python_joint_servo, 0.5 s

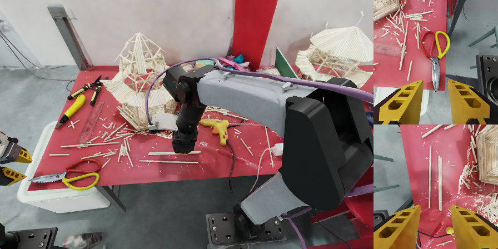R joints 31 87 63 -58 -10 -56, 231 -139 104, 3 21 -98, 100 -5 2, 48. L joints 26 81 46 -72 34 118, 180 295 88, 3 -61 -79, -100 -7 1, 40. Camera -83 -118 589, 61 -8 -79, -9 -100 4
right.servo_j([0.536, 1.515, 1.095, -1.013, -0.171, -0.971])
right.gripper.move(0.048)
left.servo_j([0.459, 1.422, 0.810, -1.252, 0.596, 2.051])
left.gripper.move(0.040)

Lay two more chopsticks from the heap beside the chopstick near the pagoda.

right.servo_j([0.513, 1.452, 1.090, -1.103, -0.172, -1.012])
right.gripper.move(0.050)
